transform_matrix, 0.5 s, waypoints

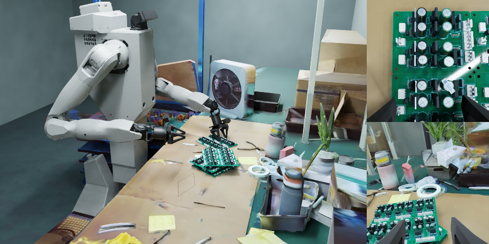R 399 -178 229, 93 35 -8, 33 -93 -16, 43. L 484 329 27, 43 -29 -85, -54 -84 2, 61. Camera 949 -1727 898, -31 89 -34, 94 33 0
right matrix: 0.130 0.333 0.934 0.399 -0.127 -0.928 0.349 -0.178 0.983 -0.164 -0.079 0.229; gripper: 0.043
left matrix: 0.723 -0.538 0.433 0.484 -0.451 -0.843 -0.293 0.329 0.522 0.016 -0.853 0.027; gripper: 0.061

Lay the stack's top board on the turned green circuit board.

right matrix: 0.130 0.334 0.934 0.399 -0.128 -0.928 0.350 -0.178 0.983 -0.165 -0.078 0.229; gripper: 0.044
left matrix: 0.718 -0.552 0.423 0.487 -0.472 -0.834 -0.287 0.323 0.511 0.006 -0.859 0.071; gripper: 0.062
